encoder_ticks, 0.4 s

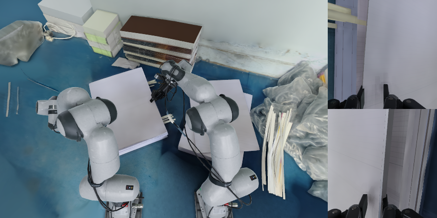R joints 19 41 -3 -89 51 108 -37, 574 97 133, -34 64 -69, 30 -62 -73, 26. L joints -3 34 48 -117 -70 102 57, 511 479 124, 33 -62 -71, 30 -65 70, 30. Camera -86 21 1237, 47 0 -88, -1 -100 -1
2260,2520,2019,1040,2623,3278,1630,26,2010,2429,2589,722,1254,3205,2694,30

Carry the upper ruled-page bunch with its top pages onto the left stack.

2260,2527,2020,1037,2623,3290,1612,48,1999,2416,2586,697,1231,3221,2706,0
